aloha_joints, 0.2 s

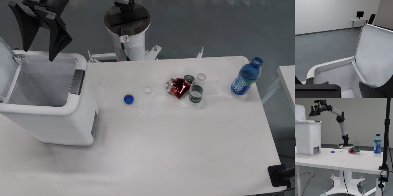R joints -36 112 128 -30 7 1, 445 -348 391, 71 -66 -24, -68 -74 1, 74. Camera 902 -218 870, -44 16 -88, 33 94 1
[-0.629, 1.956, 2.236, -0.521, 0.114, 0.020, 1.00]

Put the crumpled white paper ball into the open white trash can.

[-0.609, 1.891, 2.249, -0.628, 0.123, 0.032, 0.99]
